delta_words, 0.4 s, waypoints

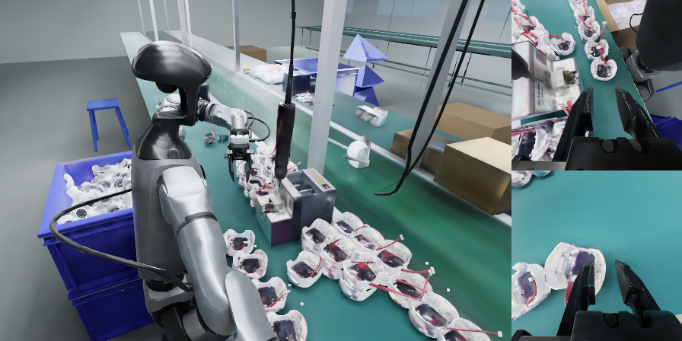R 154 548 134, 60 78 19, 15 13 -98, 28. L -42 423 697, 6 70 -71, -100 -1 -9, 31. Camera 583, 0 50 87, 100 0 0

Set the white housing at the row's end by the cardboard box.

R left 6 up 1 near 8 tipnear 1 tipleft 1 open 4 L right 0 open 1
